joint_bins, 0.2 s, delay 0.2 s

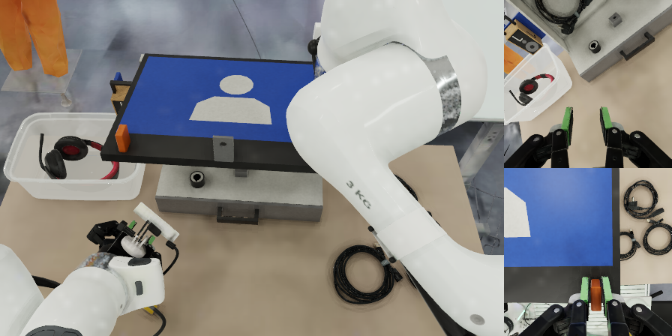R joints 13 -8 15 -84 -3 86 32, 459 -158 465, 21 0 -98, -3 -100 -1, 14. L joints -24 -44 -14 -158 40 152 -27, 397 164 259, 76 -2 -64, -41 -79 -46, 34. Camera 24 -54 1009, 58 2 -82, 3 -100 0

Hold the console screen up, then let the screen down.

128 128 128 128 128 128 128 0 110 122 140 155 99 80 139 102
